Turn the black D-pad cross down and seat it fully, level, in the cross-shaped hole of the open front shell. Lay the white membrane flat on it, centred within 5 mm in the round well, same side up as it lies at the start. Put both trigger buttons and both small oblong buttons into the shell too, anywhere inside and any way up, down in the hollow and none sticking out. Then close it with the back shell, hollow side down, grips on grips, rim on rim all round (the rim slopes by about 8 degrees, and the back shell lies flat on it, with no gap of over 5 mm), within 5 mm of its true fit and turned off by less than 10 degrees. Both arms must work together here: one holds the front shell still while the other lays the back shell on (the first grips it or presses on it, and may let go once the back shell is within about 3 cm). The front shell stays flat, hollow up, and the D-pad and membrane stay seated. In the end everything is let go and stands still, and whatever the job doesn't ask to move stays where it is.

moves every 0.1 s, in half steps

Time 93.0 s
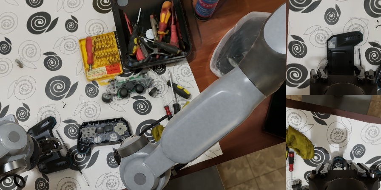C579 R491745265488597520414499449032e565631301 L434751259500600500591500542071e391613212

hold
hold
hold
L498486500500504500504
L498470500500506500500
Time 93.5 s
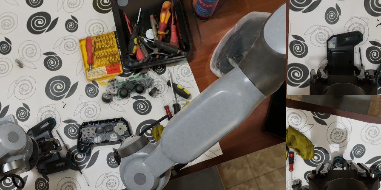C579 R491745265488597520414499449032e565631301 L434750258500600500592500540071e391612211

L506444508500520498500
L512428511499534496500
L516448518501538496500e503476497
L518476520500538498500e509486516
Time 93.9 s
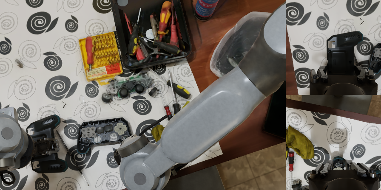C579 R491745265488597520414499449032e565631301 L436740259502600498598499518071e392607210

L526492520499540496500
L527496527501540496500
L527498527500538498500e528478549
L529498525499538496500e541462563
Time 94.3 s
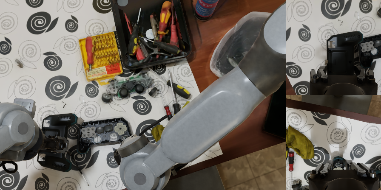C579 R491745265488597520414499449032e565631301 L442739263504600496599496489071e396604218

L521496525498538498500
L517498524500536500500
L521498523500538498500e554460559
L522498521498538498500e555464556
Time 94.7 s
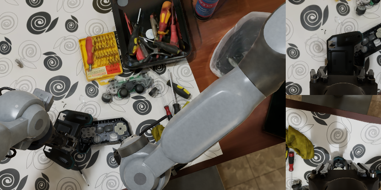C579 R491745265488597520414499449032e565631301 L447739267505600494592493462071e406597230

L517498524498538500500
L521498525498538498500
L527498525501538496500e550480542
L529498525501538496500e561474547
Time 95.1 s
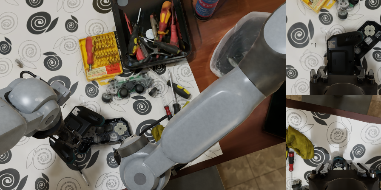C579 R491745265488597520414499449032e565631301 L452740271505600492578491438071e415594239

L521498523498540500500
L521498525498538498500
L525500526501538496500
L527500525501538496500e561484536
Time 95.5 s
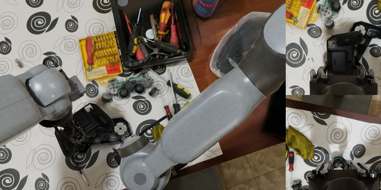C579 R491745265488597520414499449032e565631301 L457740275505599489557489419071e424592246

L528500521498538498500e562486535
L518498520498538500500
L521500517498538498500
L522504513499538496500
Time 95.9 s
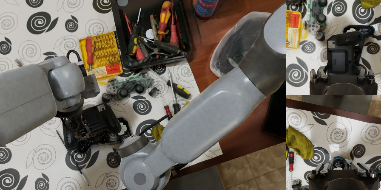C579 R491745265488597520414499449032e565631301 L461740278503599487532487406071e433590251

L524508503500528498500e498518508
L522512495500518500500e485524503
L531510489499512496500
L526508492499510496500
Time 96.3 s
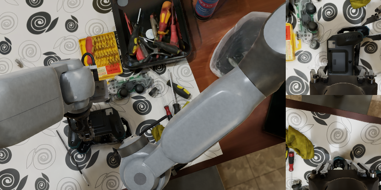C579 R491745265488597520414499449032e565631301 L465742277502599487519486403071e433594252

L520506494500508498500
L518504494500508498500e490514500
L515502495498506498500e486516499
L518504494498504498500
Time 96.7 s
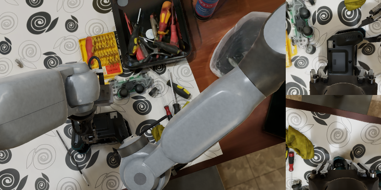C579 R491745265488597520414499449032e565631301 L467743276502599486515486402071e432596253

L515504499500506500500
L515504499500506500500
L513500499e490510498
L508498500e487508495
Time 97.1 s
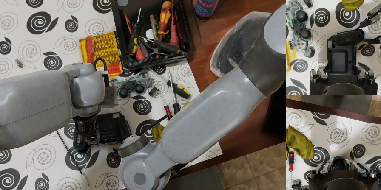C579 R491745265488597520414499449032e565631301 L468744276501599486512486402071e433597253

L506498499
L506498499
L504498501
L504498501
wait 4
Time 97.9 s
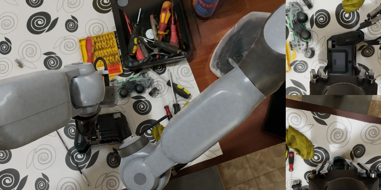C579 R491745265488597520414499449032e565631301 L469744276501599486512486402071e432597253

R500500500500500500518 L503502497
R500498500500500500518 L503502495
R500498500500500500514 L503502495
L503502497
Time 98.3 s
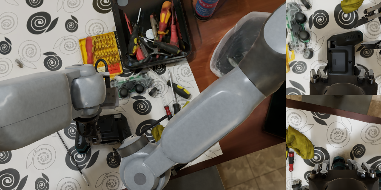C579 R491745265488597520414499449049e565631301 L470744275501599486512486402071e432597253

R503488495 L503502497
R506480491 L501502496
R507478489 L501502496
R504484493 L501502496
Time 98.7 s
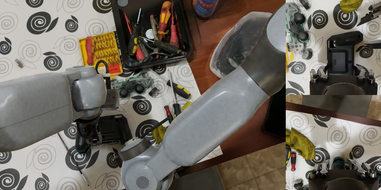C579 R492742263488597520414500449049e566630301 L470744274501599486512486402071e432598253

R504486493
R504486493 L502502498
R504484493e494478501 L502502498
R503486495e492476500 Le493506496
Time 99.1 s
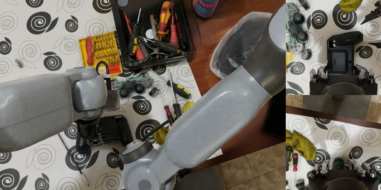C579 R493739262488597520414499450049e565628301 L470745274501599486512486402071e431598253

R503486495 Le493504496
R504488493 L500500498
R503492495
R501492496 L500500498
